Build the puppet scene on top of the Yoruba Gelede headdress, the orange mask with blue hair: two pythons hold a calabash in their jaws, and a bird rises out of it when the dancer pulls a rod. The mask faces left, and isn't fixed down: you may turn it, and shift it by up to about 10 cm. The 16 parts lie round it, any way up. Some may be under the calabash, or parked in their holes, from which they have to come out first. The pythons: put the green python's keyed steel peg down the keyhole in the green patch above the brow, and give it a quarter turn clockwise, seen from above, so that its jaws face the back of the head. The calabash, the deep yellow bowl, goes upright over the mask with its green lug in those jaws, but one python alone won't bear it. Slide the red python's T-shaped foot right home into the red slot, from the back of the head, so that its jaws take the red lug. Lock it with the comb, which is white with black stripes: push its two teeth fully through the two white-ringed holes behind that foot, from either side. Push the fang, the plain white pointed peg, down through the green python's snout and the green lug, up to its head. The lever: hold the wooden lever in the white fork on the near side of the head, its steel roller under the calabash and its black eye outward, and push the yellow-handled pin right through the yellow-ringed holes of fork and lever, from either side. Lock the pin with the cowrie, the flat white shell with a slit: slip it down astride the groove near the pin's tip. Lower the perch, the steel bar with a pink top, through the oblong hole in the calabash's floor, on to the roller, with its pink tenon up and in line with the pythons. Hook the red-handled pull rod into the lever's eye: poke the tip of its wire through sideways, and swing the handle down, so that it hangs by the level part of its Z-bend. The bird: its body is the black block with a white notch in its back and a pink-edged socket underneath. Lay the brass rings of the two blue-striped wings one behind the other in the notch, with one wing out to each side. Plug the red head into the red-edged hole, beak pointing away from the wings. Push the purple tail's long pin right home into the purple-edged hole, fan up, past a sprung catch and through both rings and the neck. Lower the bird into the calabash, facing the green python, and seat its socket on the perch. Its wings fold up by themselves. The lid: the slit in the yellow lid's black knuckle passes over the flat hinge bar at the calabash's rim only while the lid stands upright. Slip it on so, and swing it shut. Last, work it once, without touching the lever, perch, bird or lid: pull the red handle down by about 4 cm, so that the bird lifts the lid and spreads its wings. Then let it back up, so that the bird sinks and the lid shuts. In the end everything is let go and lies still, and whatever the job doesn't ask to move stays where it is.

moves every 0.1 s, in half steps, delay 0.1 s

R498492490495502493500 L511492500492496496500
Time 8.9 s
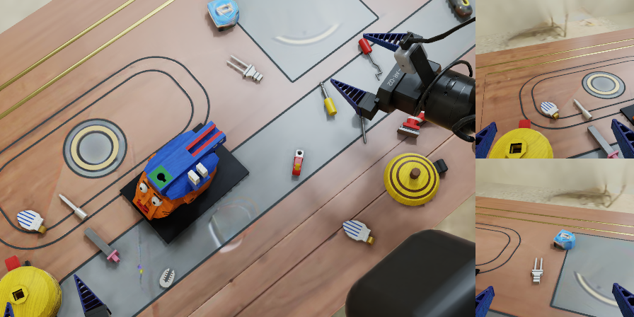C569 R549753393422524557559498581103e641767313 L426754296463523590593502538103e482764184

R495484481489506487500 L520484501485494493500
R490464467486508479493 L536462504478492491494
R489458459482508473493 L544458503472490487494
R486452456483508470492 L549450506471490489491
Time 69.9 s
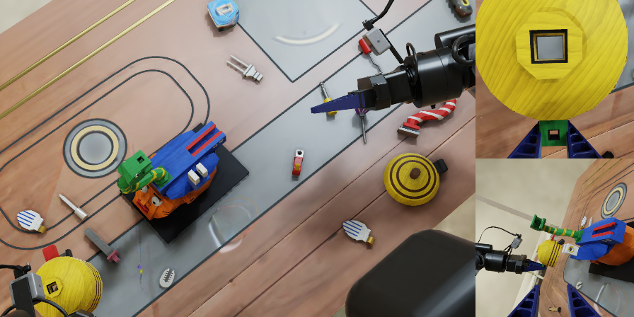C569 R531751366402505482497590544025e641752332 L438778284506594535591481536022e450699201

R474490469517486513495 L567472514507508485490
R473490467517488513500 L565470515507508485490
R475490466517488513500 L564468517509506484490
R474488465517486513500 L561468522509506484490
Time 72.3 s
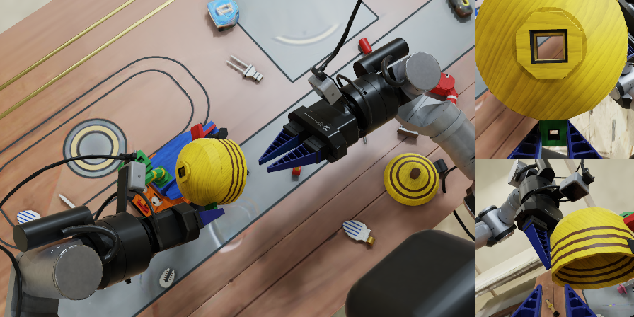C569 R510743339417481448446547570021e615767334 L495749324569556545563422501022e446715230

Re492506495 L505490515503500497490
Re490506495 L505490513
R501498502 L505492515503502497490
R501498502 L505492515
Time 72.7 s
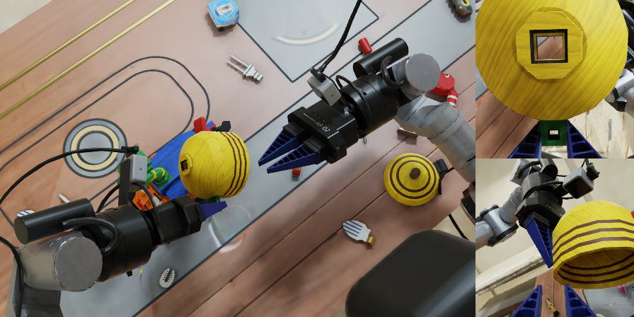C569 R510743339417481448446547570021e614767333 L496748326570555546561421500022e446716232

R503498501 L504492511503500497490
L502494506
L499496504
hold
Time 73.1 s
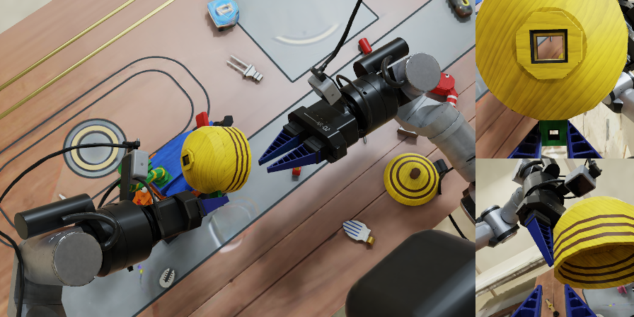C569 R510743339417481448446547570021e614767333 L496747328571553546560420499022e446716234

hold
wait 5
R490500497
R480498492
R469494486
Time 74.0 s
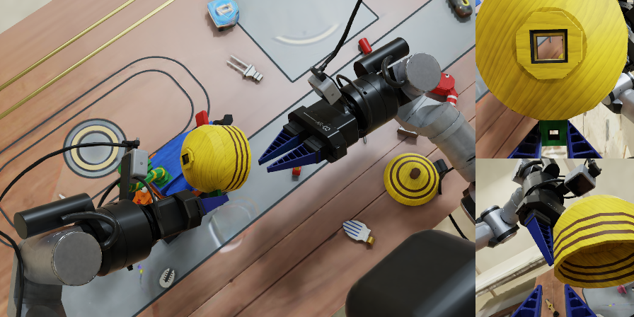C569 R510743339417481448446547570021e614767333 L496747328571553546560420499022e446716234

R469492484500498500500
R475494484
R478496487
R481496488
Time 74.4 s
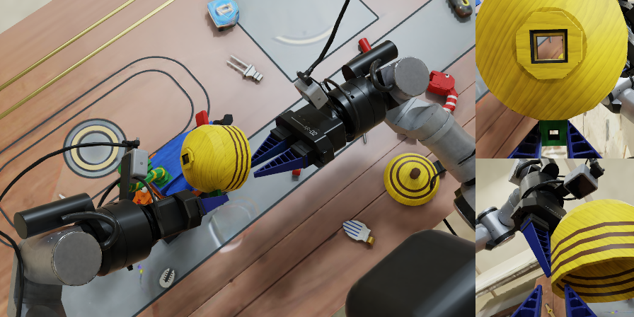C569 R505742337417482448446547570021e611768334 L496747328571553546560420499022e446716234

R483496489
R486496490
R489498493
R489498493
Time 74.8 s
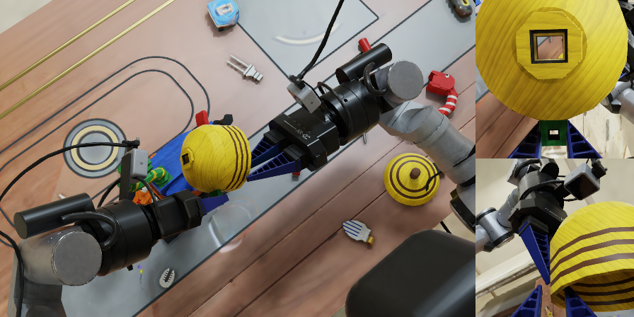C569 R502741335417482448446547570021e609768334 L496747328571553546560420499022e446716234

R487498492
R488496491
R494498494500498500479
R497500497500498500479
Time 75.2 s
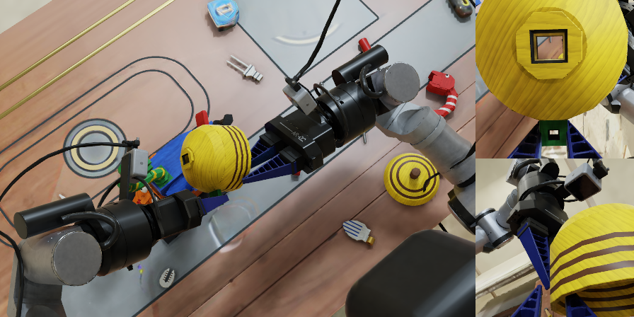C569 R501741334417482447446547570015e608768334 L496747328571553546560420499022e446716234

R497500497500500500491
R497500497
hold
hold
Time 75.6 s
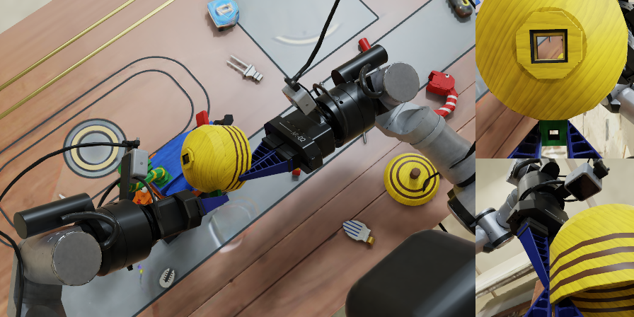C569 R500741334417482447446547569005e608768334 L496747328571553546560420499022e446716234

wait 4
L502500499500500500514
L502500499500500500508
L501500497500500500506
hold
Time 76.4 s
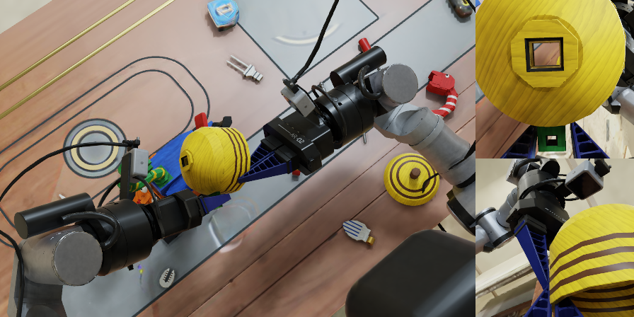C569 R500741333417482447445547569005e608768334 L496747328571553546560420498030e446716234

hold
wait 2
L491496493
L483488489
L468478482
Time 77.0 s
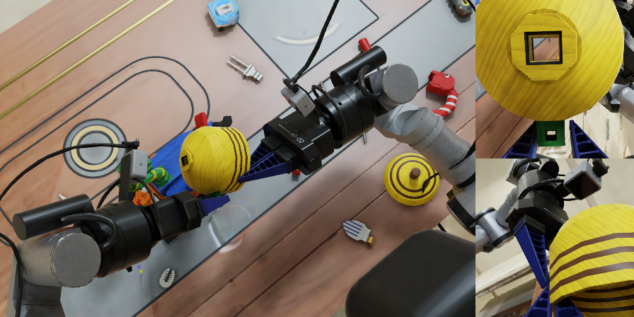C569 R500741333417482447445547569005e608768334 L496746327571553546560420499029e446716233

L460472476
R499496503496504495496 L459482474505504507500
R497494503491508488496 L465494474507508514500
R496490499486512479496 L459500464512514521500
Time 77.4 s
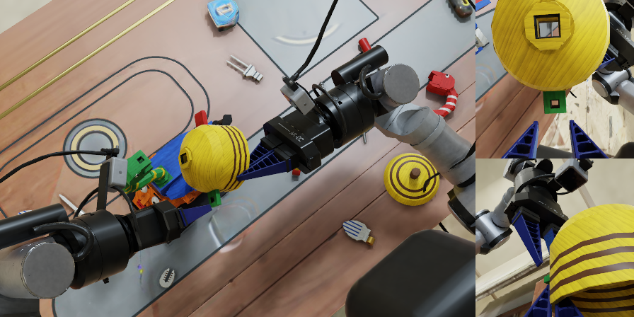C569 R500740334416483449448550569005e609768334 L489742322571554545562422496029e446713229

R493490498482516475496 L449500454517516528500
R494488496482516475496 L455500457519516529500
R494488496482516475496 L469500462518518527500
R494488496482516475496 L485500469517518528494
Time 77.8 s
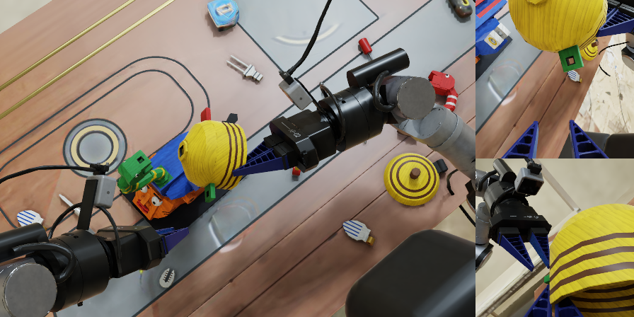C569 R498737335408492462467567566005e616764337 L480742314565562545575437479029e446710223

R494490496484516474496 L492500473517518530494
R494490494484516474496 L503498478519520529495e502496476
R494488494485516476496 L506500481517518530500e502498476
R494490494482516475496 L514500484517518530500
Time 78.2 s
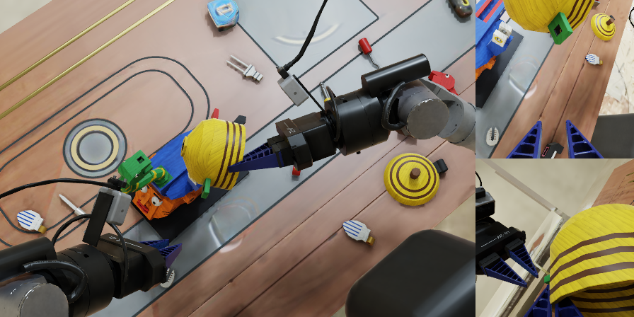C569 R496735336404506475490580559004e623753343 L479742309557569545582458461023e446708218

R492492496482514475496 L519498487519520529500
R492494496485514476496e492446531 L524498491519520529500
R493494498484516474496 L528498494517518530500
R494496496484516474496 L532498501517520530500
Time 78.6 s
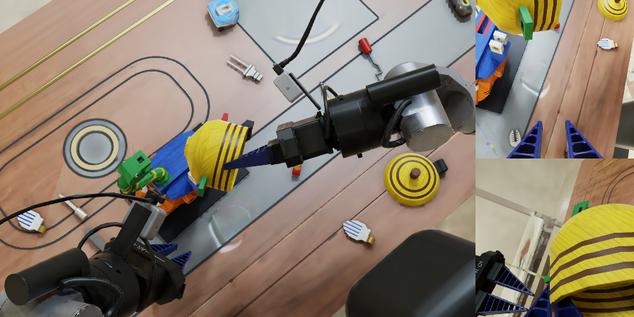C569 R495734337404522484513588546004e623741350 L482741307548574548582481446023e447706213

R493496498484516474496 L536496504519520529500
R493500498482516475496 L542496510519520529500
R494498500484516474496 L543498514519520529500
R492502503484518474496 L556498524519520529500
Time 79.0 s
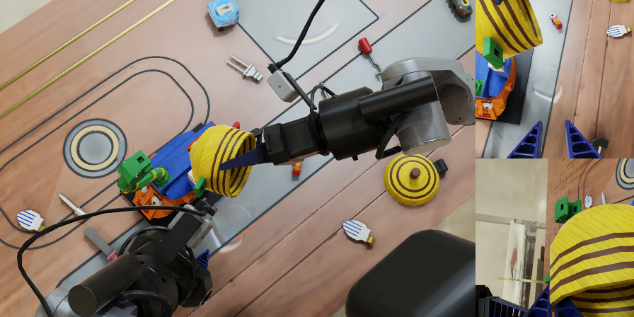C569 R494734336408539492534589531004e617731355 L489741309538576552576506435023e447703214

R491500505482518475496 L562500531519520529500
R492504501483514476496 L566498536516520526500
R494504500486512479496 L557500533513516523500
R494504500490510484496 L548500527511514519500
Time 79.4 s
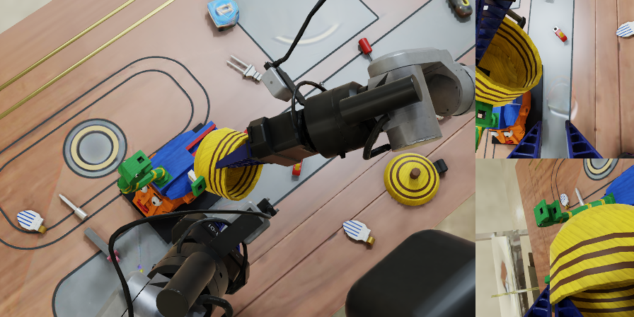C569 R493734337416554497553584515004e609724358 L501740316530576558564528429023e447703224

R496502501495506491496 L526500514506508511500e503508537
R496506501488510485496 L510502505e500510517
R494510500481516477496
R492508501480518475496
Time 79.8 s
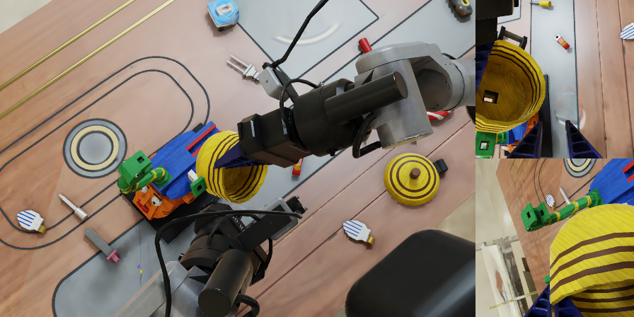C569 R492735337422563498563578504004e602720359 L505740318528576559559535427023e447704231

R492510501482518473496
R492512503482518473496e441482496
R492512501480518475496e442484493
R492516501480518473496
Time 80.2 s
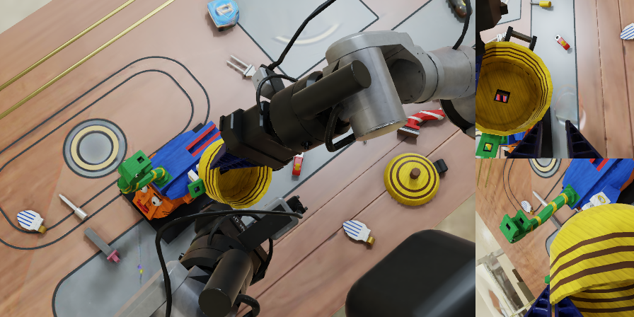C569 R491737337435576498575564485004e591715358 L506740318528576559558535427023e447704231

R492516503482518473496
R492514503482516475496
R494514502483514476496
R496512501488512483496
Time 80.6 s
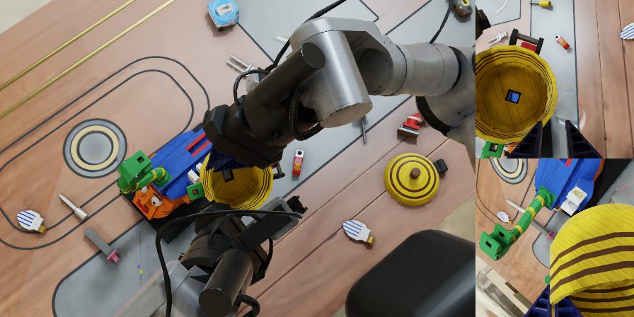C569 R490740338449586494583546469004e582711356 L505740318528576559558535427023e447704231

R496512501488512483496
R496514501484514480496
R494512502487512481496e476474487
R496506501495506491496e492480495
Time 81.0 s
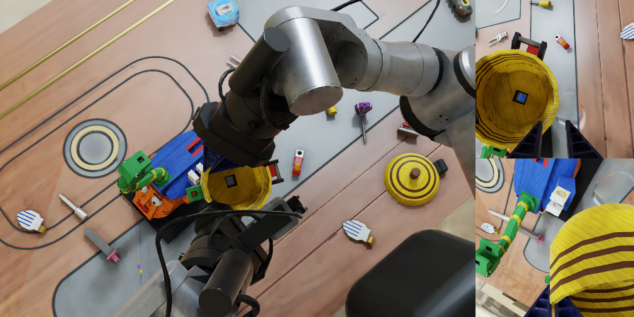C569 R489742337460591489585532458004e575709354 L505740318528576559558535427023e447704231

R499502504
R501502504
R501504502
R501504502
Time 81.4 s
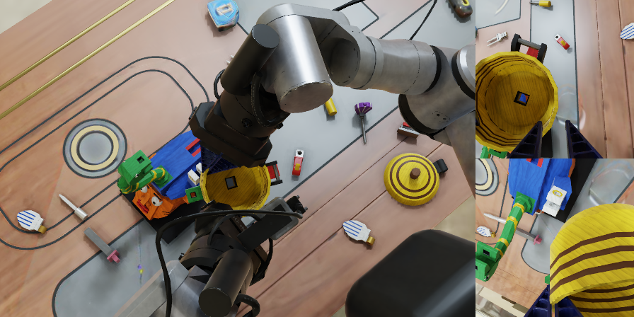C569 R489743337462592488585530456004e574706353 L505740318528576559558535427023e447704231

R501504502
R501504502
R501504502
R501502502
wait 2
L505510507
L512520515
L515526518500498500500
L512522517
L511516513
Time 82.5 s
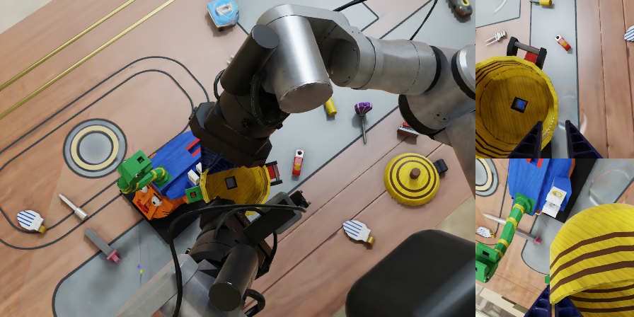C569 R489743338462592489585530456004e574707353 L507745321527576559559535428023e447706234

L508512510
L505508509
L505508509
L505508509
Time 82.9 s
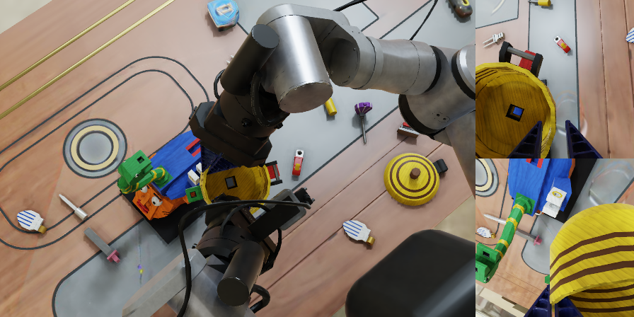C569 R489743338462592489585530456004e574707353 L509747323527576559559536428023e448707237

L503510509
L503510509
L502506506
L501502504499498498478
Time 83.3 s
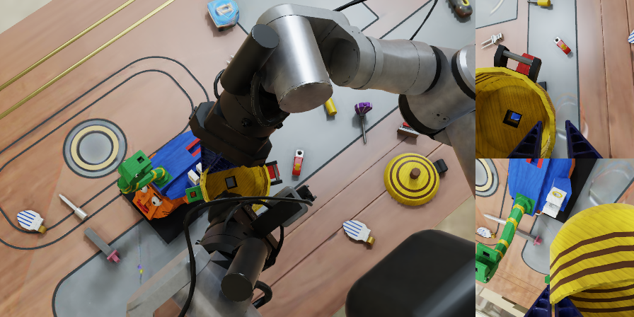C569 R489743338462592489585530456004e574707353 L509749325527576559559536428023e448708239

L499498503499498498478
L499498503500500500490
hold
hold
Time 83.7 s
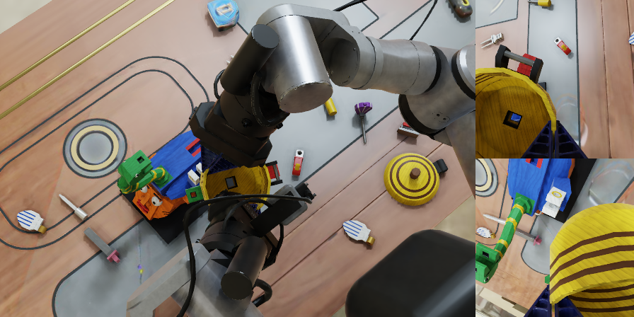C569 R489743338462592488585530456004e574707353 L509749325527576559560535428004e448709239

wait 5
R500500500500500500514
R500500500500500500508
R502500499500500500505
hold
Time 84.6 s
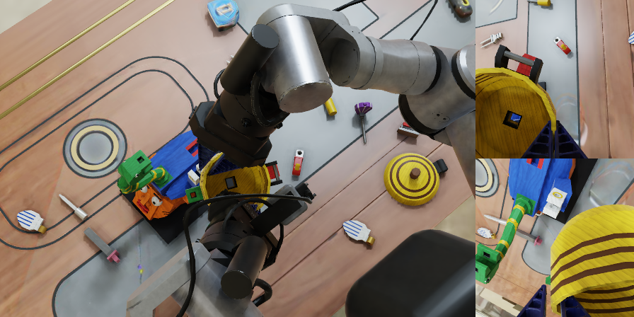C569 R489743338462592489585530456013e574707353 L509749325527576559560535428004e448709239

hold
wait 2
R504490499
R509478501
R515460505
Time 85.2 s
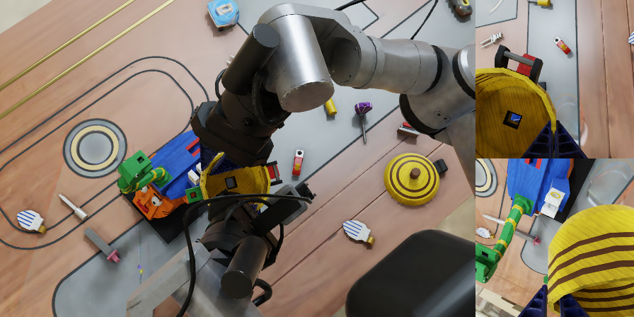C569 R490742338462592489585529456012e575706353 L509749325527576559560535428004e448709239

R517448507
R530464519503502508500e546472511
R543488529507502512500e578490523
R559506538509504514500
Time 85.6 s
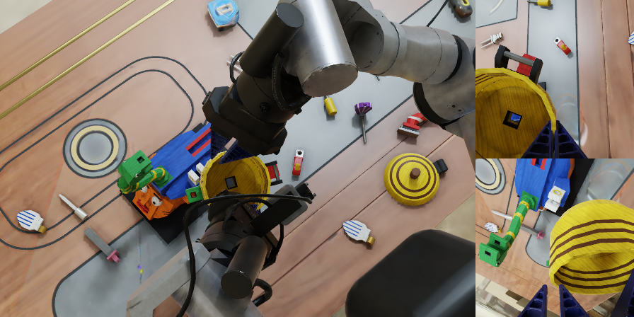C569 R495734341459590490583533455012e581702354 L509749325527576559560535428004e448709239

R559506534507502514500
R560500538508502516500
R537500521506500511500
R540502522506500511500 L500484500
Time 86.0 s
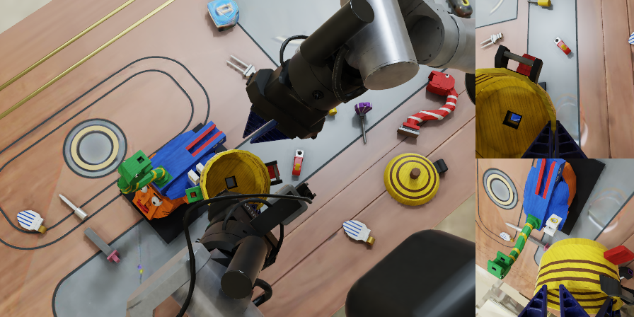C569 R506735348450586496578544456012e600704358 L509749325527576559560535428004e448708239

R549500529507500514500 L499468503499498498497
R562502541510504516500 L498460505497496499497
R537502521506502511500 L497476503
R538502522506502511500 L499462504497496497497
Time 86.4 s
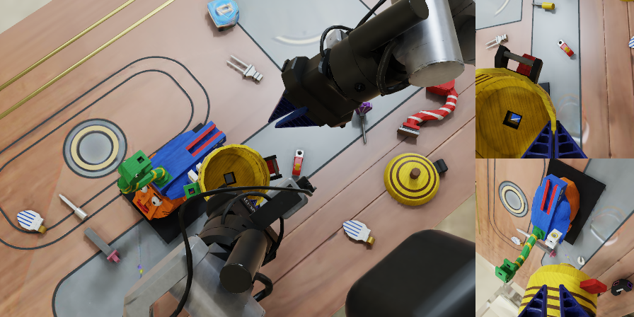C569 R515735355442581501573553457012e617706356 L509744326527576559561534428004e449705241

R549500529507502514500 L497442503494494496497
R562502541508504516500 L495424510499492496497
R538504522505502509500 L498454507
R539504524505504509500 L495456510497494497497
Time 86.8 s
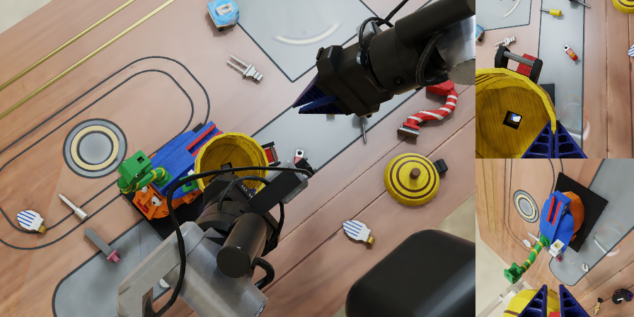C569 R525735361434575506567562459012e633703349 L509733327526577559564532430004e451700243

R550500531507502514500 L492446513492492496497
R550506533507502512500e561490452 L489430523494490496497e524474536
R539510526505504507500e532556488 L497460514496496495497e513488525
R525500516501502508500e521562499 L499484504
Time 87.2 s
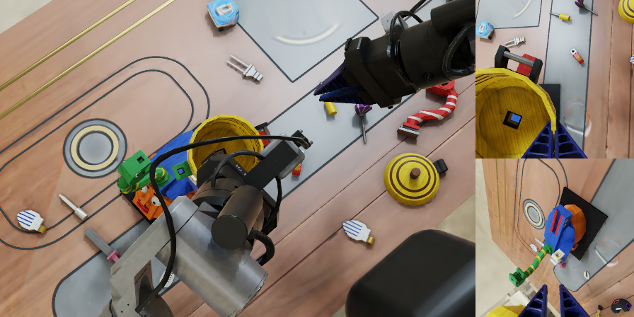C569 R533735366429569510562569462012e645699340 L507722330525578557568528432004e454695248

R537496525504504511500 L490478519494494496497
R551498535507504514500 L481460537492486495497
R561500540509504518500 L480450545489484493497
R537496525505502513500 L486470526492492495497
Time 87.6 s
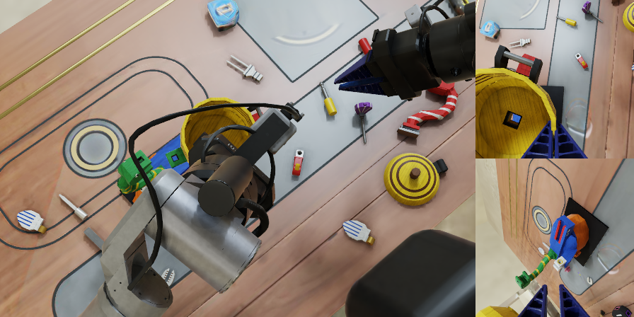C569 R542735371423563514555575464012e650715339 L505716335524580555573523435004e457692253

R512498510 L481488537491490493497
L472498553488484491497
L467498563488480491497
L470520553488482491497
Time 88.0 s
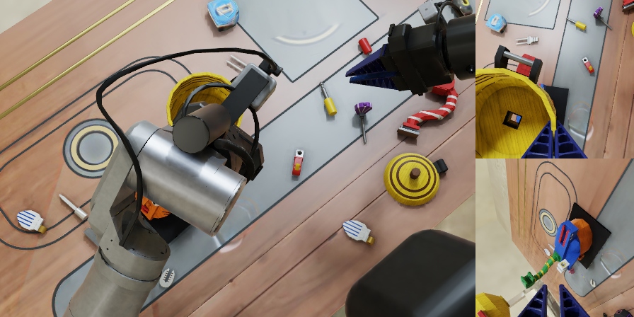C569 R545735373421560515552578464012e651722337 L500713344524582552579515441004e463690260

L476546545487484492497
L477558542487484492497
L483566530491486493497
L489574517494490494497
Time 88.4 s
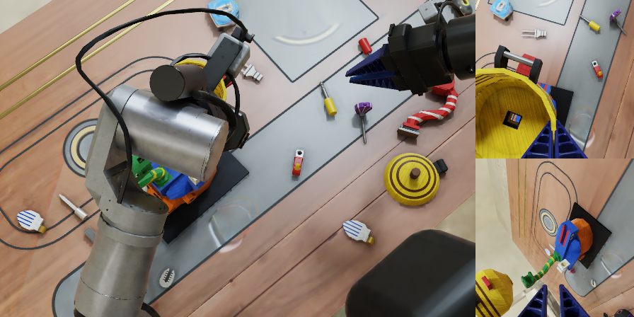C569 R545735374421559515552578464012e651722337 L496720353522584549586507449004e468691267

L492574507492494496497
L495548504495496498497
L501540502495496498497
L501540502
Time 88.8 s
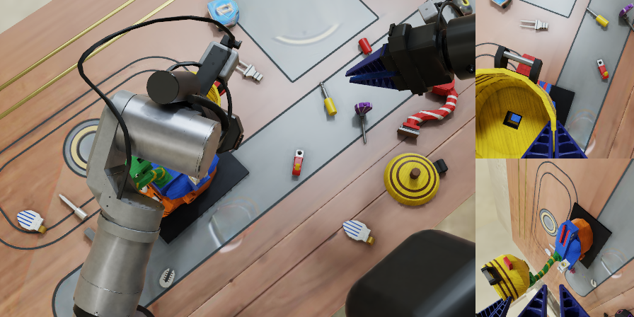C569 R545735374421559515552578464012e651722337 L494732355522585547588503453004e466697267

L498542501496498499497
L498534501
L501528502497498499497
L500524500
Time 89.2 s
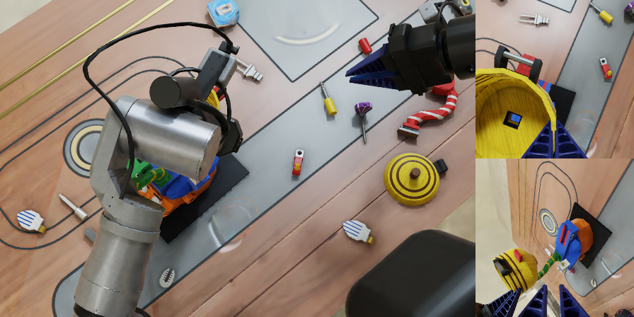C569 R545735374421559515552578464012e651722337 L494738356522586546589502454004e465700268

L500520500497498499497
L500518500
L502518499
L502520499497498499497
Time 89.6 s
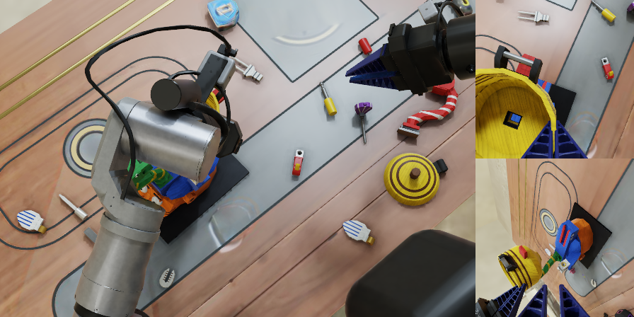C569 R545735374421559515552578464012e651722337 L494741356522586546589501455004e465701268

L499516498
L499510498
L499506498
L499506498
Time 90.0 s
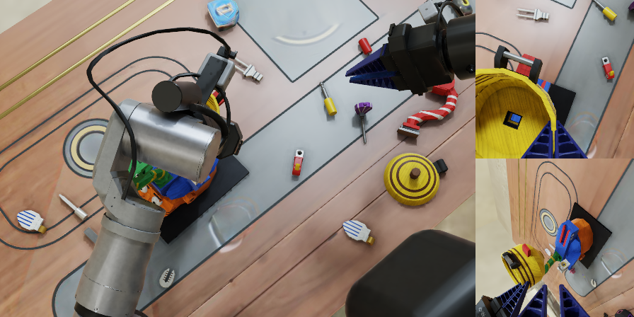C569 R545735374421559515552578464012e651722337 L494742356522586545590500456004e465702268

L499506498
L500502500
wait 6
L499502496
L495502493
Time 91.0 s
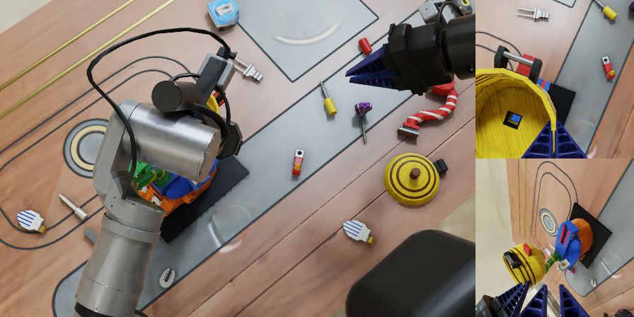C569 R545735374421559515552578464012e651722337 L494743356522586545590500456004e465703268

L488504491502502499497
L485504488
L485502488
L487500488
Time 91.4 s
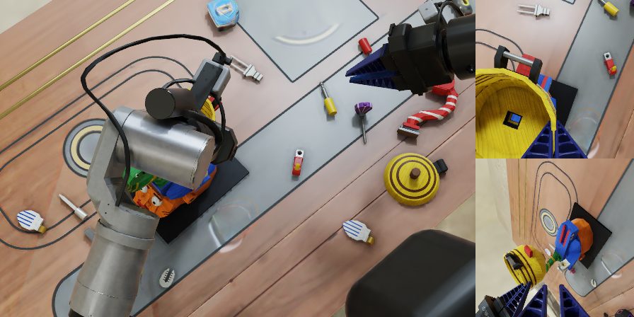C569 R545735374421559515552578464012e651722337 L492744354522586545589500455004e463703266

L491500493
L493500492
L492500490
L490500491
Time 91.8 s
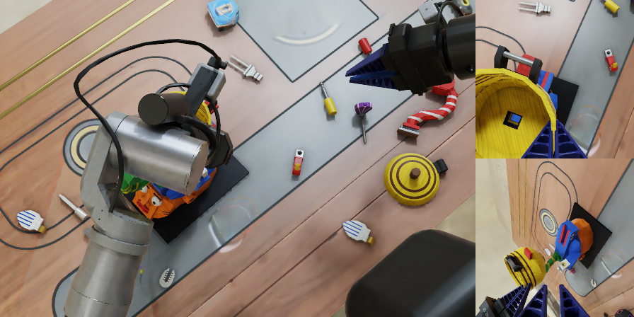C569 R545735374421559515552578464012e651722337 L490744353522586546589500455004e461703264

L490500491
L490500489
L490500491
L495500493
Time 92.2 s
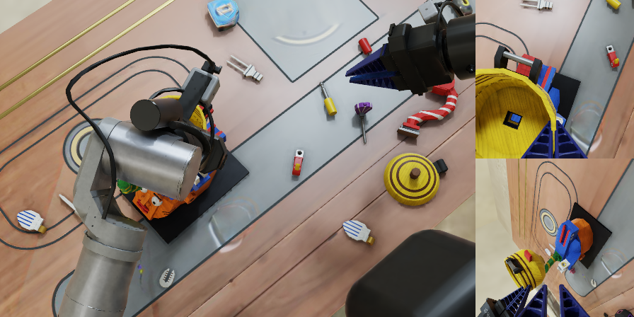C569 R545735374421559515552578464012e651722337 L488744351522586546589500455004e460704262

L499500496
hold
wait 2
R519516506494502496500
R538532510487504492500
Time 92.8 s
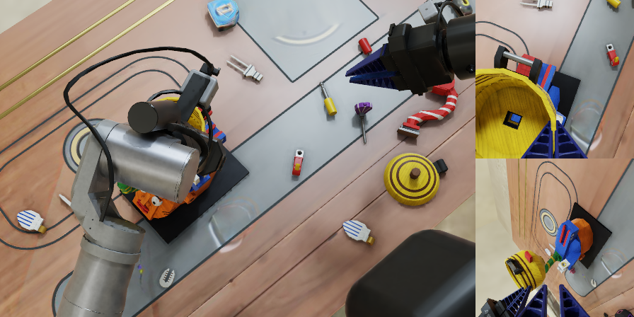C569 R545735374421560515552577464012e652722336 L488744351523586546589500455004e460704262

R550542514481506490509
R552546515481506490509
R552546515481504490506
R554546514480504490507
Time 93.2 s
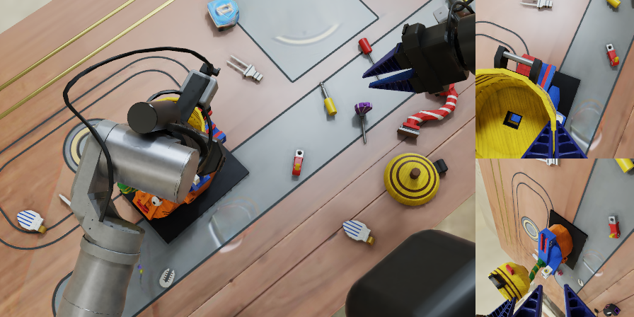C569 R555744376426567509556569453020e653724335 L488744351523586546589500455004e459704262

R554548514479506489507
R554550514481506488500
R553550513481506488506
R556548514481508488506
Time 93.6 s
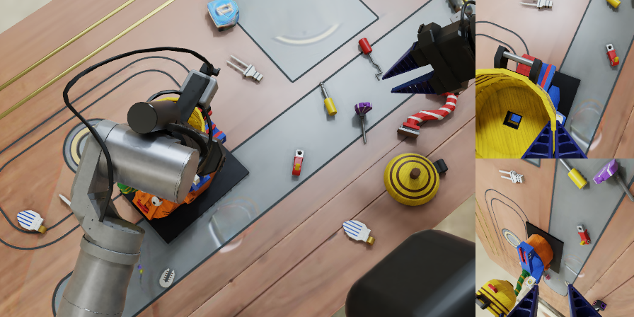C569 R566754379431573502559557442028e654724334 L488744351523586546589500455004e459704262

R554548514481506488500
R554548514483506487500
R554548514482508485500
R553546513482508485500
